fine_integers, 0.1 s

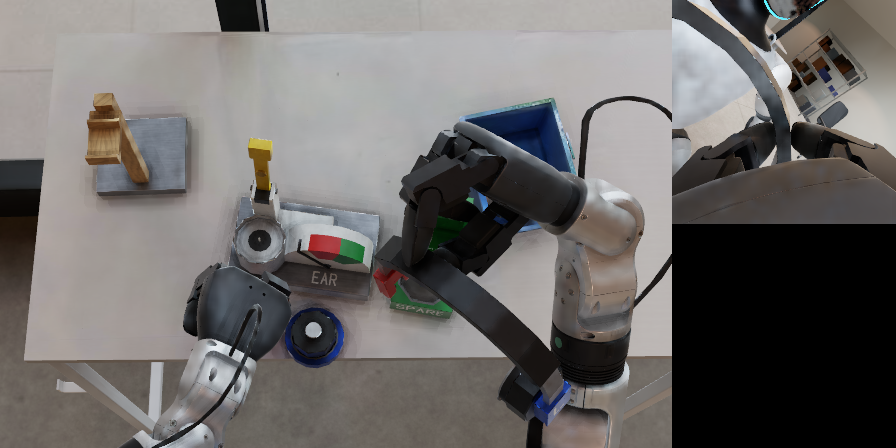R 242 -57 384, -72 69 -9, 38 50 78, 9, tips -23 79 126, -23 96 123, -56 47 56. L 287 97 49, 19 25 -95, 78 -62 -1, 42, tips 13 52 126, 11 101 132, 44 34 51. Camera 39 1 1029, 34 -1 -94, -3 -100 0
24225,-5701,38372,1182,-18166,-12248,921,-2305,7906,12577,-2303,9620,12302,-5629,4717,5602,28702,9719,4882,-26711,-12861,-4331,4193,1251,5209,12624,1119,10116,13156,4392,3418,5148

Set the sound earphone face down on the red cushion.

24215,-5703,38375,1202,-18193,-12234,0,-2297,7925,12566,-2314,9653,12313,-5628,4717,5600,28704,9718,4562,-26729,-12872,-4342,2372,1250,5211,12623,1127,10146,13161,4392,3418,5147
